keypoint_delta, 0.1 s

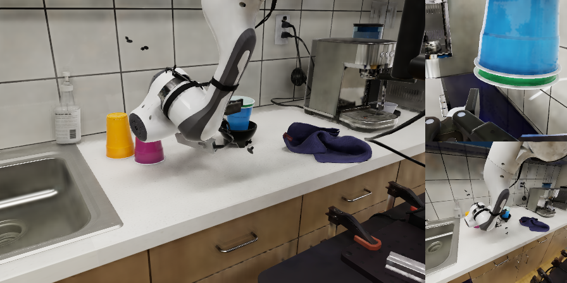R 50 234 974, 64 0 77, -77 0 64, 87. Camera 385, 0 35 94, 100 0 0

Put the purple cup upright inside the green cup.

R499498497500500501500501500
